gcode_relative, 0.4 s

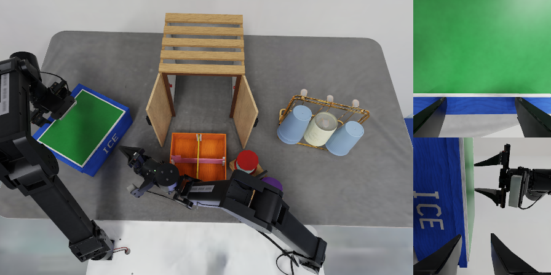R 275 249 124, 55 84 0, 0 0 100, 28. L 401 492 113, 7 13 -99, -89 45 -1, 66. Camera 1 1 855, 40 0 -92, 2 -100 1

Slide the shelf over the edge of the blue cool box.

T1 G91 G1 X0.0 Y0.0 Z0.0 A0.0 B0.0 C0.0 S28.3
T2 G91 G1 X-9.7 Y-19.4 Z0.1 A-0.2 B0.2 C0.0 S65.4
